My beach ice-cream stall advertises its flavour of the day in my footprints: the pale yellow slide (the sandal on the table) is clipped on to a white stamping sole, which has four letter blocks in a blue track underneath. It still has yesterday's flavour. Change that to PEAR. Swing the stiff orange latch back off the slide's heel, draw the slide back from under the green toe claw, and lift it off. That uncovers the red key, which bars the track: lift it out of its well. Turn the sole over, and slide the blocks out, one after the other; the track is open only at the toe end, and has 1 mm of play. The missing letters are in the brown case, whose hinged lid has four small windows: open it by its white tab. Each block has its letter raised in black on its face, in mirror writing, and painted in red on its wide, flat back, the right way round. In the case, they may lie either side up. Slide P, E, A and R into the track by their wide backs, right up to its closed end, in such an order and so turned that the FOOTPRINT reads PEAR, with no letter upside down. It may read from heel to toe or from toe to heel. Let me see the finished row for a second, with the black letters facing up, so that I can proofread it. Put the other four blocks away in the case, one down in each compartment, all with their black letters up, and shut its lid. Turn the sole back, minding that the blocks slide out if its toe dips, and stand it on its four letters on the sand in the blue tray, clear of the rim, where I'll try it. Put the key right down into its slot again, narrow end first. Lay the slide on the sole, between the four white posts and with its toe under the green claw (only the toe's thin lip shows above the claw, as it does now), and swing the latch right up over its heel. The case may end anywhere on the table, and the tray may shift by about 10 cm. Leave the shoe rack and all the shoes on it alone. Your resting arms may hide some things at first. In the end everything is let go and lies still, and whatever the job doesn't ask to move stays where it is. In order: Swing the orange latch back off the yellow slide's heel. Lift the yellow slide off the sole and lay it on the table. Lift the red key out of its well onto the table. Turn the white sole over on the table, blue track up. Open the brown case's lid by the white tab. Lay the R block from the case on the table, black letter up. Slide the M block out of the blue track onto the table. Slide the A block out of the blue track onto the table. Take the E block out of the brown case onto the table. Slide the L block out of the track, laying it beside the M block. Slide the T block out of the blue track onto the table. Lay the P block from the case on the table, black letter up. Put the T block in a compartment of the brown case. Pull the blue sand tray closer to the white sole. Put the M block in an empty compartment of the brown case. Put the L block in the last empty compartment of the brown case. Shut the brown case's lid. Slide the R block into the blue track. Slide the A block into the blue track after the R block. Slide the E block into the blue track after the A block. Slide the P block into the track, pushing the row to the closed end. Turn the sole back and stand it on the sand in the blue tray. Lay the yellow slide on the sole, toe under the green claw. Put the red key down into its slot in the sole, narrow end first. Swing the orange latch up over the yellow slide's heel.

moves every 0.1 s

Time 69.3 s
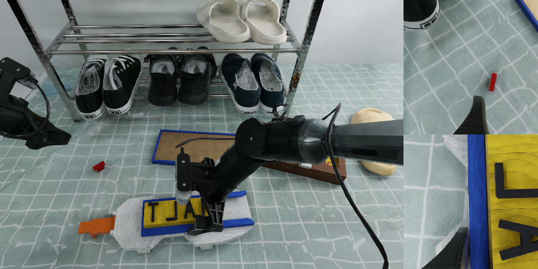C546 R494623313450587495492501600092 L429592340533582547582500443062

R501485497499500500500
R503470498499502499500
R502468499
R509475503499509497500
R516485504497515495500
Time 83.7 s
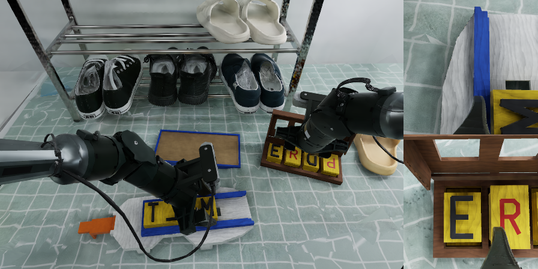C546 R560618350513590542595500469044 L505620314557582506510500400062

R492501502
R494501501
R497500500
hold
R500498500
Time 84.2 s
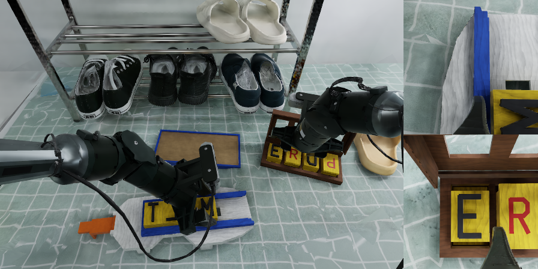C546 R559619351513591540595500469044 L505620314557582506510500400062

R500498500
R500498500
hold
hold
hold
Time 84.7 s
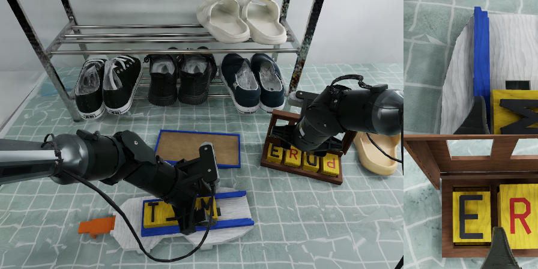C546 R558618351513591540595500468044 L505620314557582506510500400062

hold
hold
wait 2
R502506506
R504510511
R505512514
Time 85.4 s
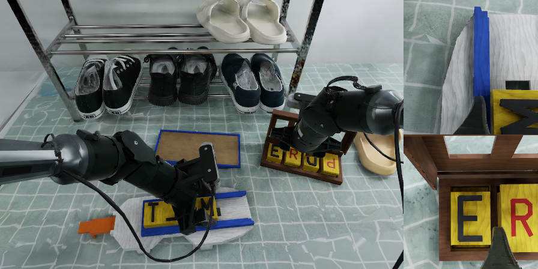C546 R558620351514591539595499469044 L505620314557582506510500400062

R506510515
R504507512
R502506509
R502506506
R502506505
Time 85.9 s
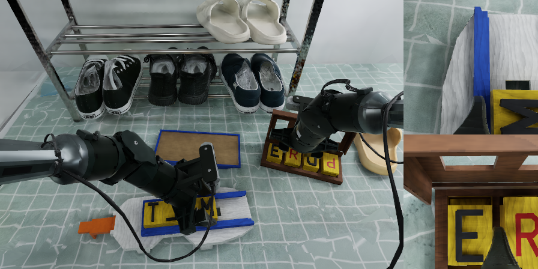C546 R560624354513592538595499469044 L505620314557582506510500400062

R503507505
R503508503
R504508502
R504506501
R504504501
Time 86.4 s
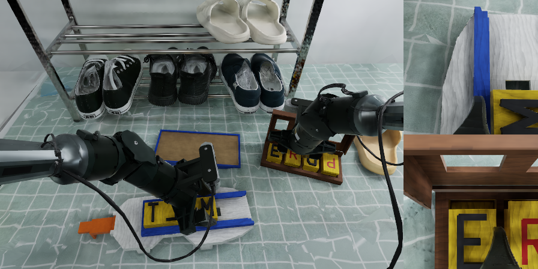C546 R559626355513591539595500470044 L505620314557582506510500400062

R503502501
R503502500
R504502500
R503502500
R503501501
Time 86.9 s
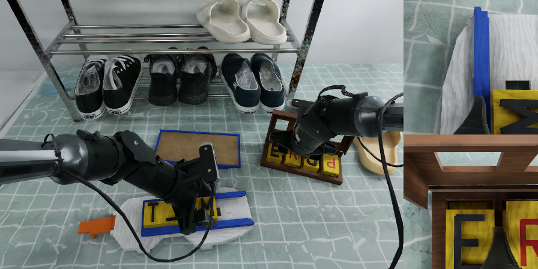C546 R560627355513591539595500469044 L505620314557582506510500400062

R502500501
hold
hold
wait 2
R500500500500500500492
R500500500500500500492
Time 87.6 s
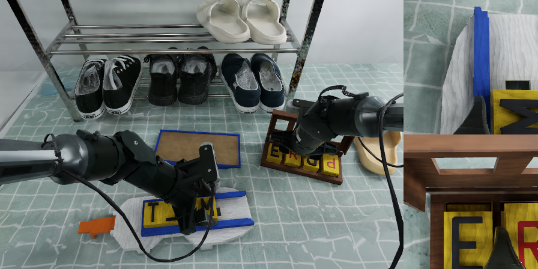C546 R560627356513591540595500469039 L505620314557582506510500400062

R500499500500500500495
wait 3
R500503500
R500506500
R500506500
R500505500
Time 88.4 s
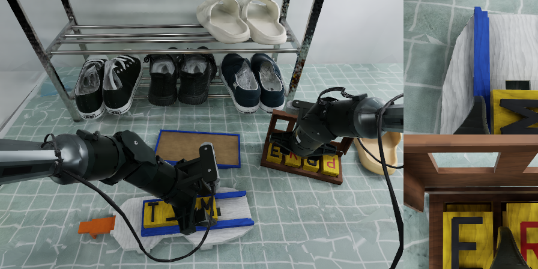C546 R560628356513591540595500469037 L505620314557582506510500400062

R500503500
hold
hold
hold
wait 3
R500500500500500500495 L500500500500500500495
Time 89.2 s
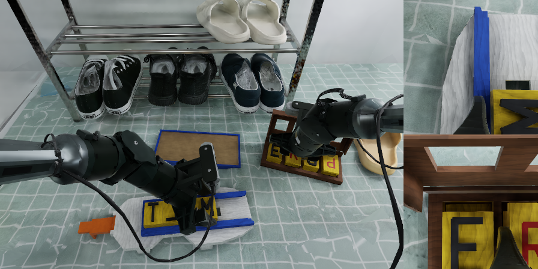C546 R560629356513591540595500469036 L505620314557582506510500400061

R500500500500500500495 L500500500500500500495
R500500500500500500495 L500500500500500500495
R500500500500500500495 L500500500500500500495
R500500500500500500495 L500500500500500500495
R500500500500500500509 L500500500500500500495
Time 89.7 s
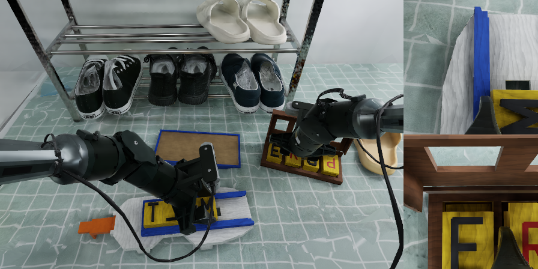C546 R560629356513591540595500469036 L505620314557582506510500400051

L500500500500500500495
L500500500500500500495
L500500500500500500495
L500500501500500500495
L500500501500500500495
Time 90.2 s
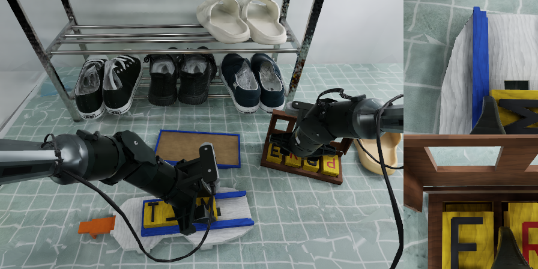C546 R560629356513591540595500469036 L505620313557582505510500400048

L500500500500500500509
hold
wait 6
R500492500
R500484500
R501474499 L506500501
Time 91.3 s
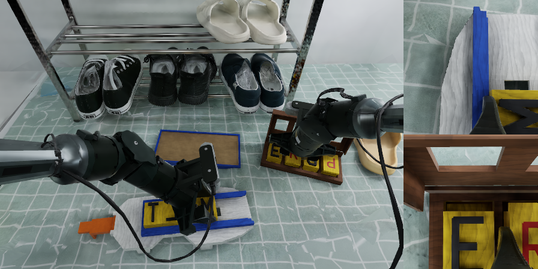C546 R560628355513591539595500469036 L505620313557582505510500400048

R501464499 L511501502
R508466495502501500500 L523500504
R514473490 L533500505
R523481482503500500500 L535500505
R530485475504500499500 L532499505
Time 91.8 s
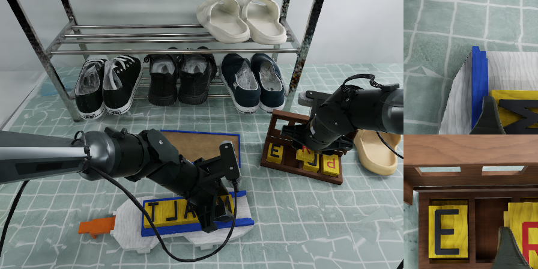C546 R566619351514590540595500468036 L515620314558581505510499400048

R530487475505499499500 L528499505
R530486477506499499500 L527499505502500500500
R528485480506499499500 L525498504
R526485482505499499500 L523498503
R516488490504498499500 L515498503
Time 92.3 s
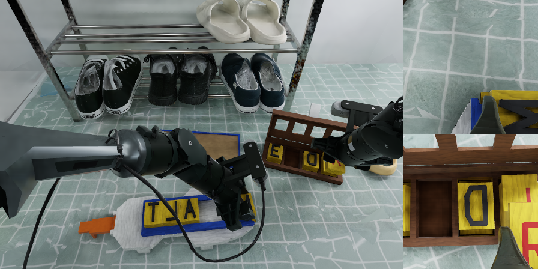C546 R578615341516588544594500467036 L525620315558582504509499400048

R506491496503498499500 L516498503
R500493500503498500500 L518497504
R499493502 L520497504
R499494502 L517497503
R499493502 L514497503
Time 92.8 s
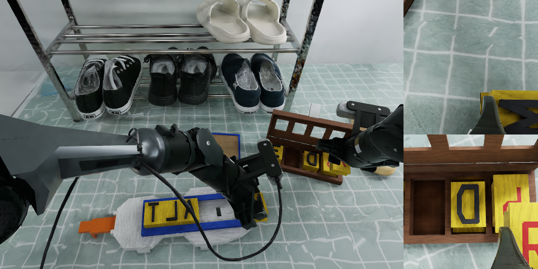C546 R579614340516588546595500468036 L531621316557582504509499400048

R499495501 L513497503
R499497501 L512496503
L512496503
L512496503
L511496503
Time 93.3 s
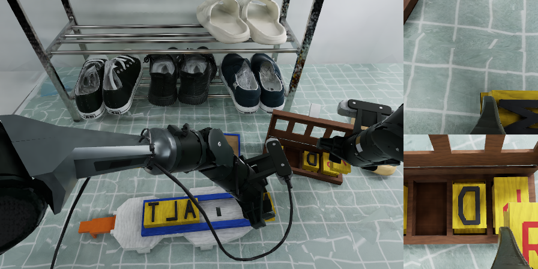C546 R579614340515587547595500468036 L535621316557582504509498400048

L508496503
L505496503
L504496502
L504496502
L504496502
L504496502
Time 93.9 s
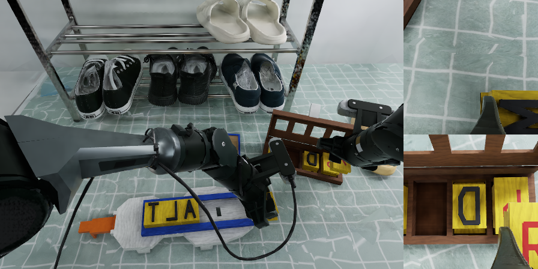C546 R579614340515587547595500468036 L536620316557582504509499400048

L503497502
L501498501
hold
hold
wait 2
R507486500500502500490 L500500500500500500490
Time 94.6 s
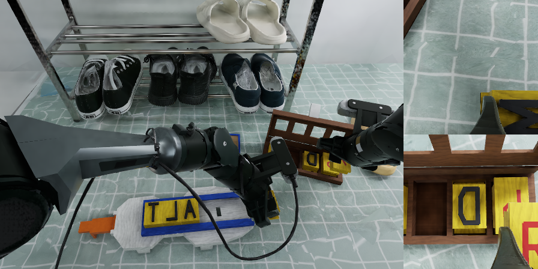C546 R579613340515587547595500469036 L537620316557582505509500400048

R514473500500505500490
R517469500499506500490
R518472497498507501490 L513501492500503499490
R518475496498507500490 L526502484500506499490
R516477496498506501490 L532503480499507499490
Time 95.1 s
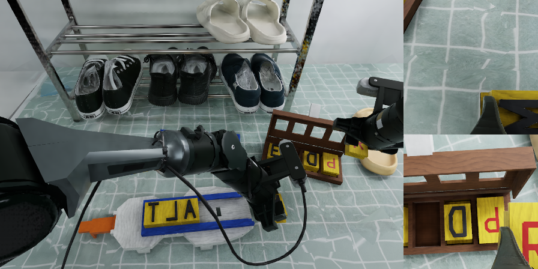C546 R584601342518586548593501464036 L541620314558581503505500400048

R511486496498505501490 L535504478499508500490
R507495496498503501490 L535504477499508500490
R504501496497502501490 L533505476499509500490
R503502497498502501490 L533505475499509500490
R502501497 L534505475499509500490
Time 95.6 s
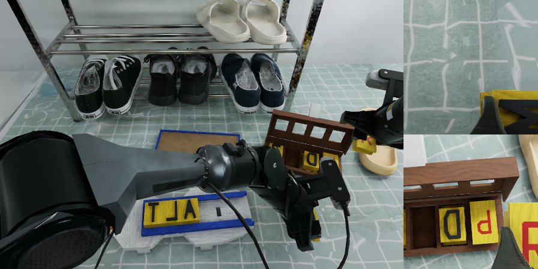C546 R586598341519586547593500462036 L556621305560580497494501400048

R502501497 L533505476499509501490
R502501498 L533505475498509501490
L533505475498509501490
L531505476499509501490
L519504483499506501490
